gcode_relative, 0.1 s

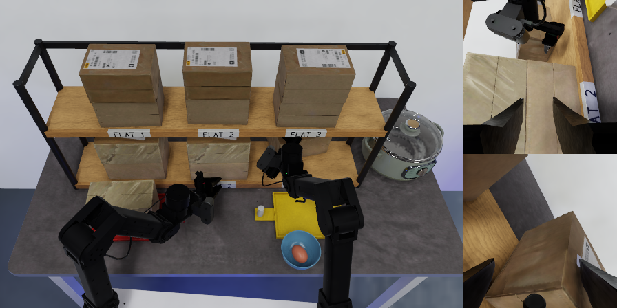R 553 -183 98, 91 17 -37, 41 -46 79, 89. L 371 13 133, 74 -64 -21, -29 -1 -96, 30. Camera -246 -16 1084, 61 -1 -79, 2 -100 2

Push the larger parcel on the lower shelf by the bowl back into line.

T1 G91 G1 X1.5 Y0.1 Z5.7 A0.3 B-1.0 C-0.2 S87.7
T2 G91 G1 X0.0 Y0.0 Z0.0 A0.0 B0.0 C0.0 S30.1
